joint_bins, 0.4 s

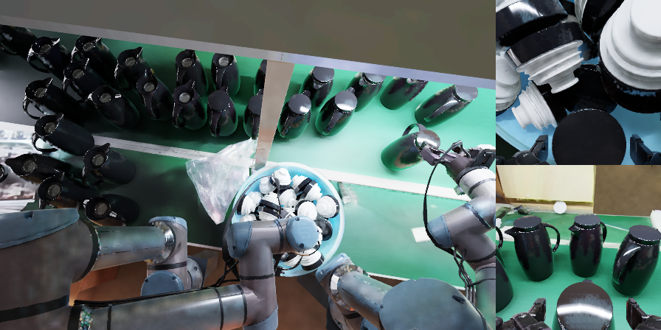R joints 43 -92 132 -169 -51 143, 557 -460 247, 78 8 -62, 9 -100 -1, 88. L joints 13 -101 129 -100 -95 141, 168 55 134, -16 27 -95, -60 -79 -12, 87. Camera 199 93 1001, 25 4 -97, 15 -99 0

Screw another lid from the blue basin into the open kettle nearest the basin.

128 128 128 128 128 128 255 127 128 129 127 129 125 173
